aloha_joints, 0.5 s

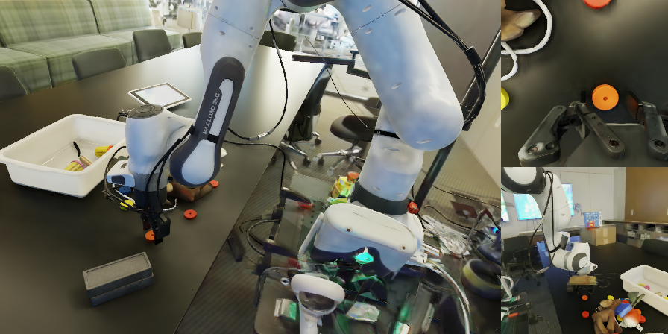R joints 1 41 11 -123 -25 162 -26, 514 150 16, 0 1 -100, -86 50 1, 54. Camera 182 641 604, 17 -83 -52, -95 -28 14
[0.023, 0.713, 0.198, -2.155, -0.441, 2.830, -0.458, 0.65]

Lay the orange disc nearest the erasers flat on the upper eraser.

[0.029, 0.708, 0.194, -2.154, -0.444, 2.825, -0.453, 0.00]
